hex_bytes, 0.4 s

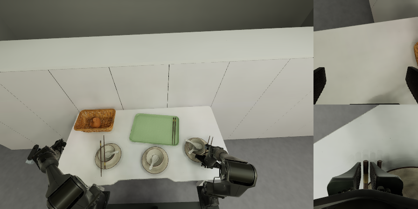R 289 948 282, -1 100 -2, -90 0 44, 14. L -588 777 292, -39 87 32, 21 -25 94, 99. Camera 987, -2 76 65, 100 3 0

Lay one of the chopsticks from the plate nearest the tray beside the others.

8058028027FA8047FEFFF800800800800800800000
